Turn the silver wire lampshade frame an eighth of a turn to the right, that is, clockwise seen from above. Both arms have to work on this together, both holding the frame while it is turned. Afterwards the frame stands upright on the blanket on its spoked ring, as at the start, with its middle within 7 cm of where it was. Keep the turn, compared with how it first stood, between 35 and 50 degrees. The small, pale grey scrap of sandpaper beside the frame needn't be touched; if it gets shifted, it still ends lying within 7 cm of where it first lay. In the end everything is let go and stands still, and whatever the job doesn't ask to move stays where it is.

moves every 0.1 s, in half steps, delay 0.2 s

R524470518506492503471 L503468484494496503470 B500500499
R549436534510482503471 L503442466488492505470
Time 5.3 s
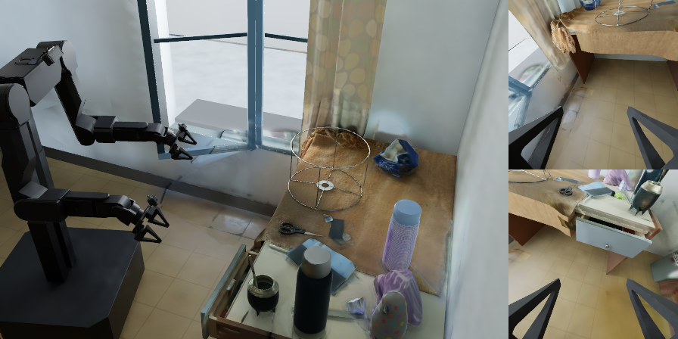C535 R423794566582555482489484402100e307770573 L436795703585553500490515402099e320771720

R574396535510478495485 L515406444486492497484
R579384533508478495500 L520396436484494496500
R571398534508480497500 L517398444484494496500
R566408538510480499500 L513406449486492497500
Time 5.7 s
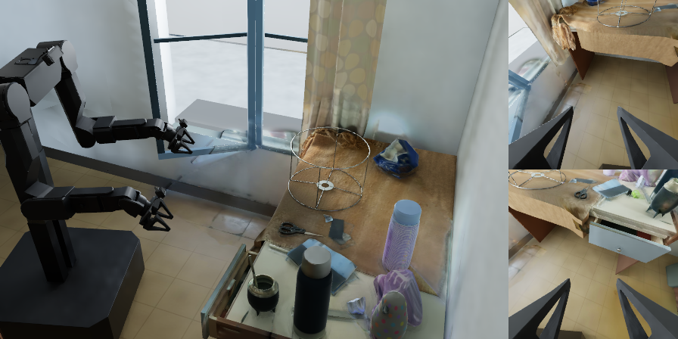C535 R430786574579561497501493400070e315768572 L436786698582558501495509400068e322771715

R566412538510478501500 L513408447486492497500
R568414536510478501500 L513406441484494497500
R565420532508480503500 L513404443484494497500
R563424532509480505500 L513404443484494497500e559486468
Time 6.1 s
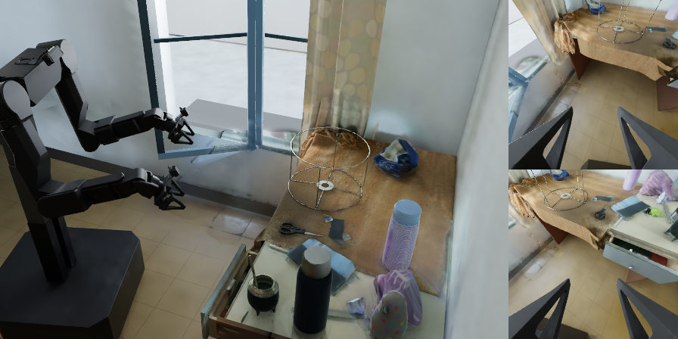C535 R442768582577561515517503402070e330763569 L438770690580560502503500400068e329771706

R566424536511480505500 L513406445486494497500e564480476
R566424538511480505500 L511406445490496497500
R564426542513480505500 L509410449486492499500
R563426546513480505500 L510408435482496500500e568470457
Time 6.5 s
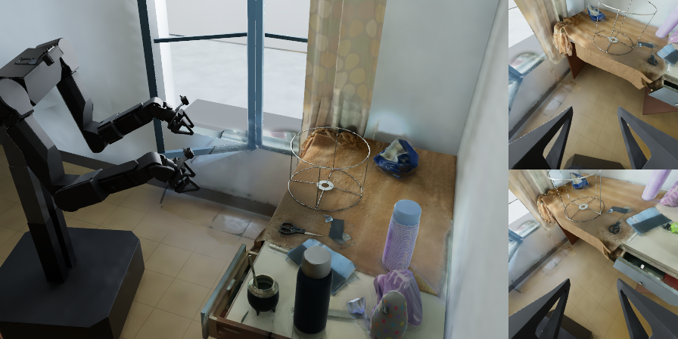C535 R453752589572563531531511406070e347754568 L440754682579561502510491401068e340768699

R541458528506488503500 L508438457490500497500e547478484
R519488510 L505470487501502494500
R502506504 L496500504
R500514504 L496506502
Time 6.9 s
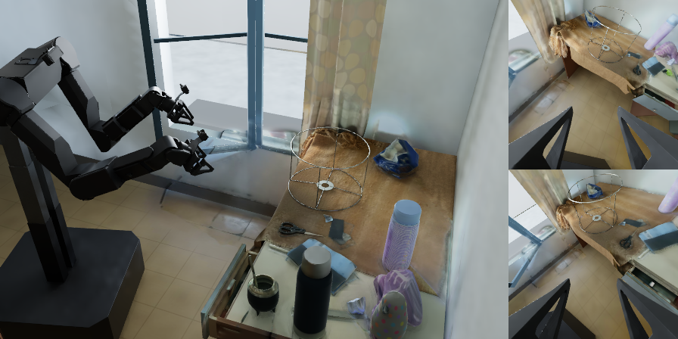C535 R463739595567561543541518410070e360744569 L442740672579561499512482402068e351764693

R500512504 L496506502
R498510504 L496506502
R498504502 L496506502
L496506502
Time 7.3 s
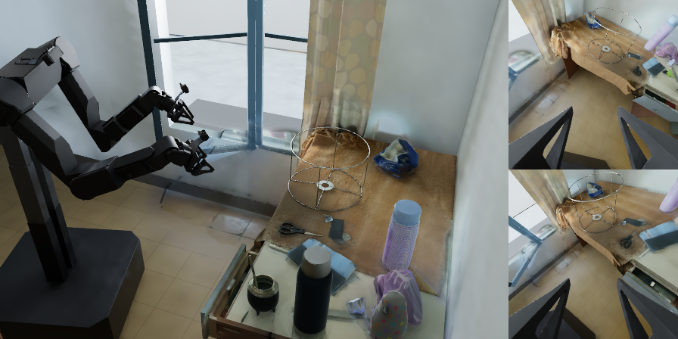C535 R463740596566561543541518411070e361744569 L442739672579561499512482402068e351764693

L496504502
hold
hold
hold
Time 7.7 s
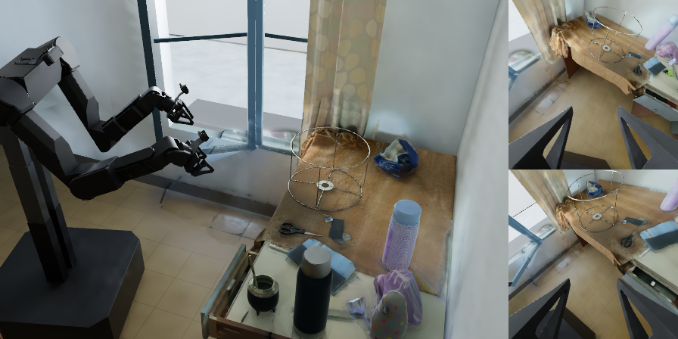C535 R463740596566562543541518411070e360744569 L441740673579561499513482402068e350764693

hold
B505501500
B509502500
B514503500
B518504500
B520505500
B520505500
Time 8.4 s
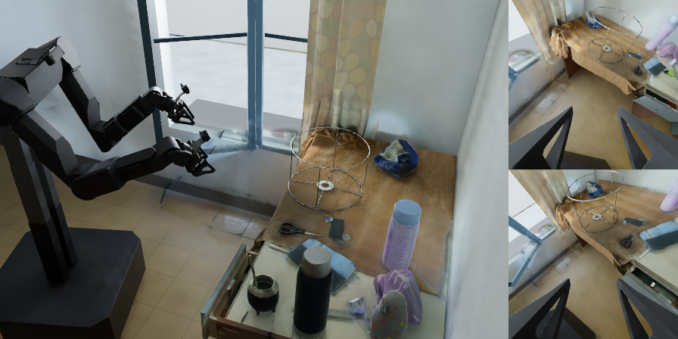C535 R465740596566562543541518411070e362744569 L443740673579561499513483402068e352764693

B520505500
B520506500
B520506500
B520506499
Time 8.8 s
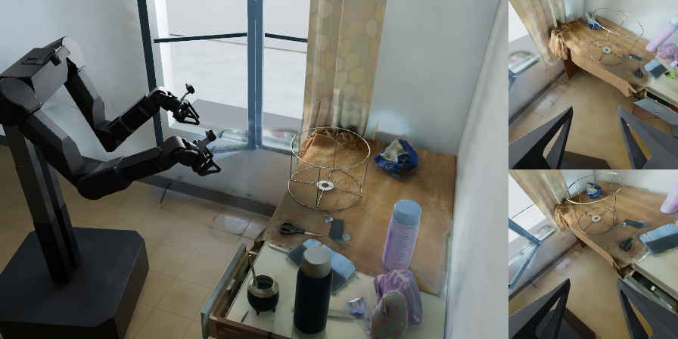C535 R470740596566562543541518411070e367744569 L448740673579561499513483402068e357764693

B520506500
B520505500
B520505500
B520505500
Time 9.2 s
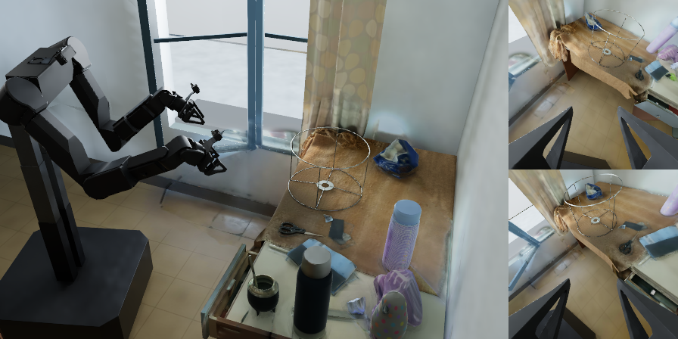C535 R474740597566562543541518411070e372744570 L453740674579561499513483402068e362764694

B520506500
B520506500
B520506500
B520506500
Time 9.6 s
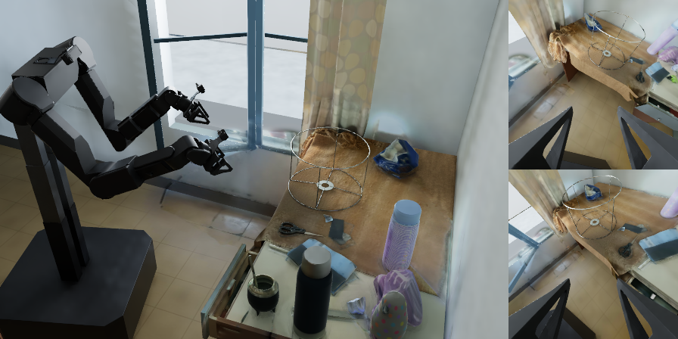C535 R479740597566562543541518411070e377744570 L457740674579561499513483402068e366764694

B520506500
B520506500
B520506500
B520505500
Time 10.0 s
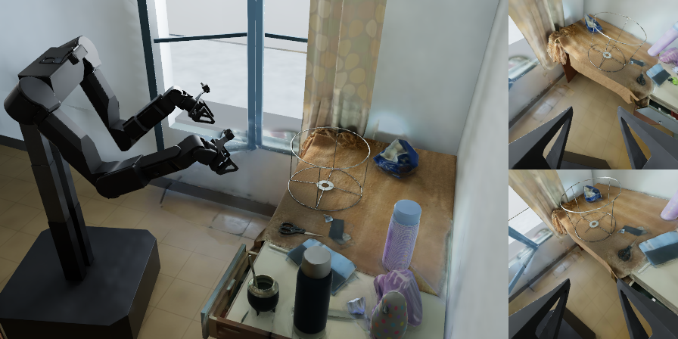C535 R484740598566562543541518411070e382744571 L462740675579561499513483402068e371764695

B520505500
B520505500
B520506500
B520506500
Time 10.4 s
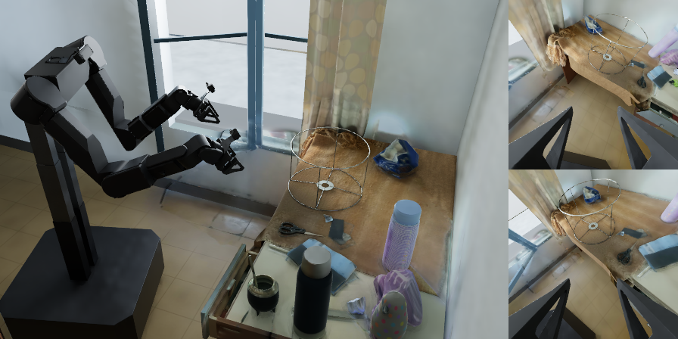C535 R489740599566562543541518411070e387744572 L467740675579561499513483402068e376764696

B520506499
B520506500
B520506500
B520505500
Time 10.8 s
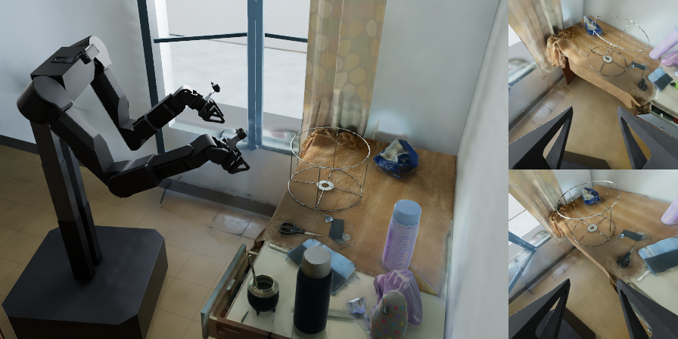C535 R494740599566562543541518411070e391744572 L472740676579561499513483402068e381764696

B520505500
B520505500
B520506500
B520506500
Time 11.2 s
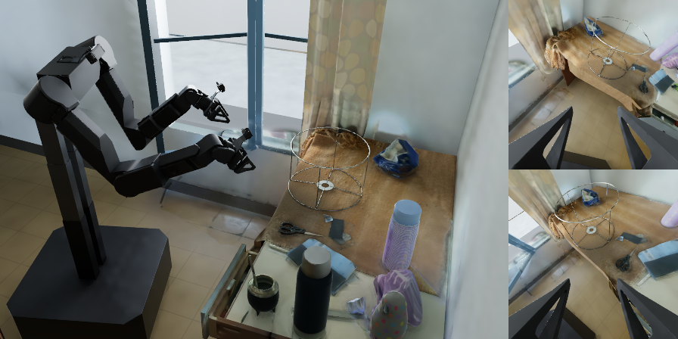C535 R499740600566562543541518411070e396744573 L477740677579561499513483402068e386764697

B520506500
B520506500
B520506500
B520506500
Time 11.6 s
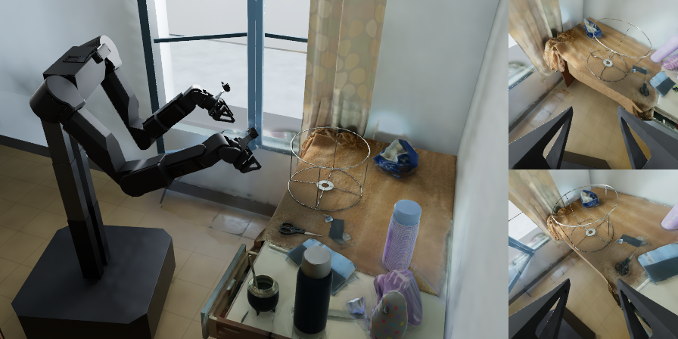C535 R504740600566562543541518411070e401744573 L482740677579561499513483402068e391764697

B519505500
B519505500
B519505500
B520506500
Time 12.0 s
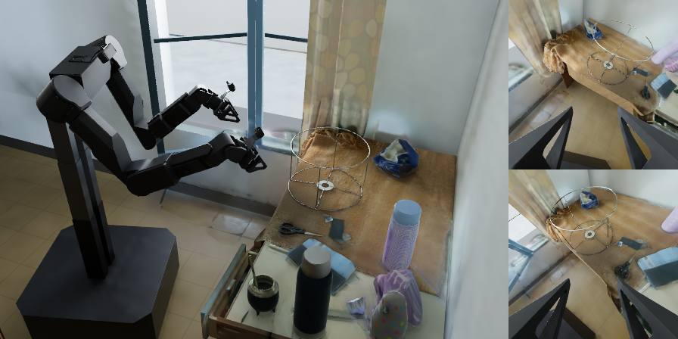C535 R509740601566562543541518411070e406744574 L487740678579561499513483402068e396764698

B520506500
B520506500
B520506500
B520506500
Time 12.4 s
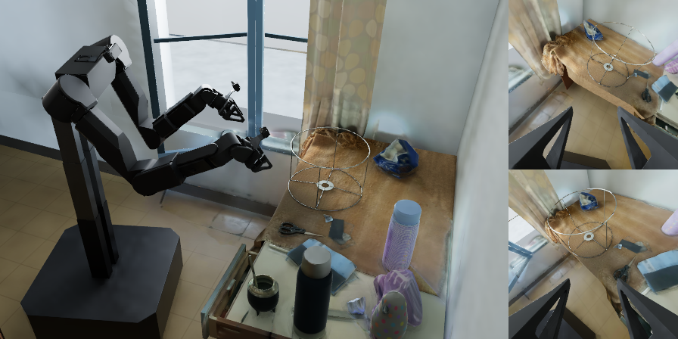C535 R514740602566562543541518411070e411744575 L492740678579561499513483402068e401764698

B520505500
B520505500
B520505500
B520506500
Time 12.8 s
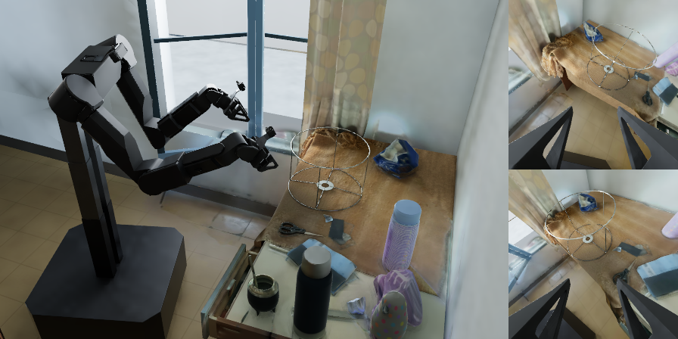C535 R519740602566562543541518411070e416744575 L497740679579561499513483402068e406764699

B520506500
B520506500
B520506500
B520506500
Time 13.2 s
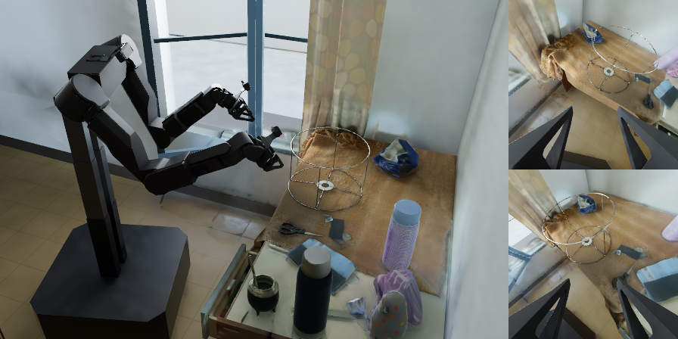C535 R523740603566562543541518411070e421744576 L502740680579561499513483402068e411764700

B520506500
B520505500
B520505500
B520505500
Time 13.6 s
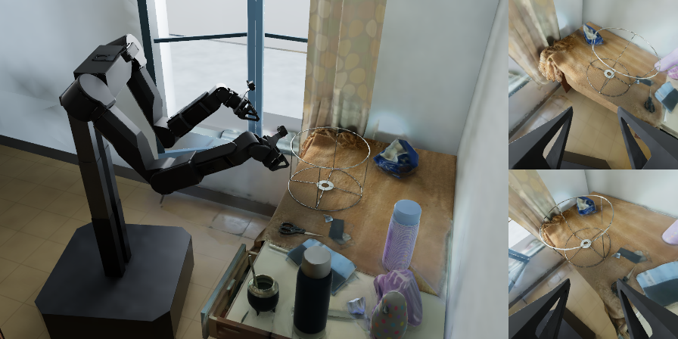C535 R528740603566562543541518411070e426744576 L506740680579561499513483402068e415764700

B520506500
B520506500
B520506500
B520506500
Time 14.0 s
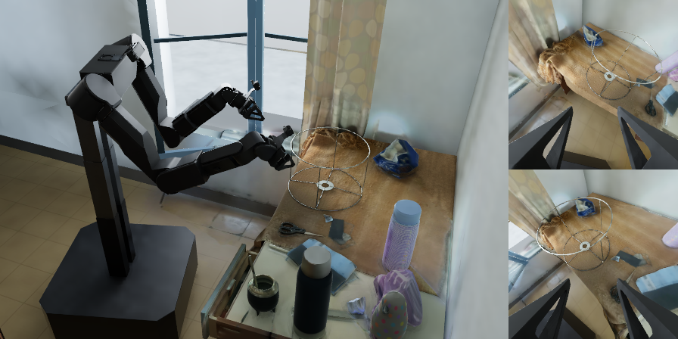C535 R533740604566562543541518411070e431744577 L511740681579561499513483402068e420764701

B520506500
B520505500
B520505500
B520505500
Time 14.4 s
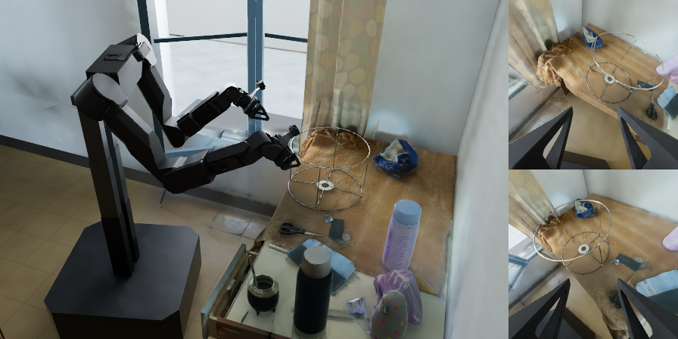C535 R538740604566562543541518411070e436744577 L516740681579561499513483402068e425764701

B520506500
B520506500
B520506500
B520506500
